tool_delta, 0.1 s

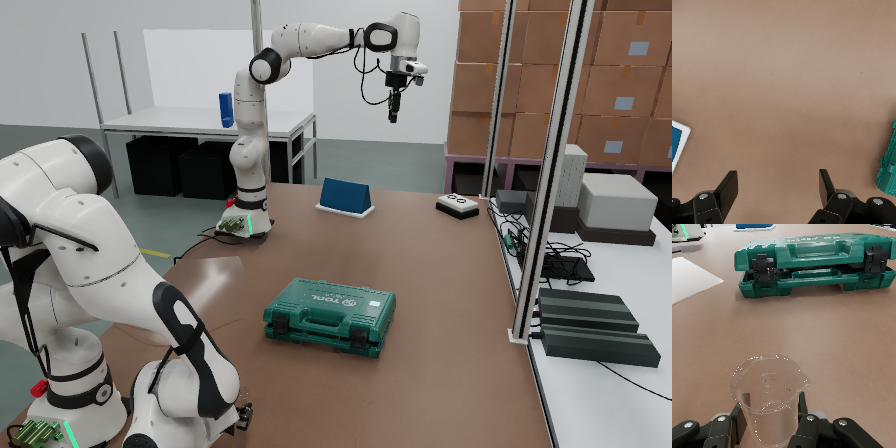R -220 812 820, 30 50 81, 94 0 -35, 44. L 198 345 1687, -6 100 -7, -2 -7 -100, 71. Camera 861, 0 40 91, 100 0 0

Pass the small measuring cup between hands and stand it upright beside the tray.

R531499491500500500460 L491518510498499494501
